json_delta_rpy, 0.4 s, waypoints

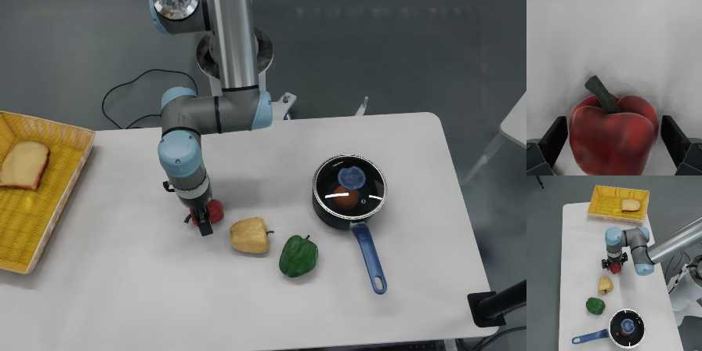R 524 196 12, -1 0 -100, -73 -68 1, 87. Camera 826 532 994, -41 -23 -88, -45 89 -2

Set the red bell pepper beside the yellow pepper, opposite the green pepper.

{"arm": {"position": {"x": 0.4, "y": 0.4, "z": 58.0}, "grip": 1.00}}
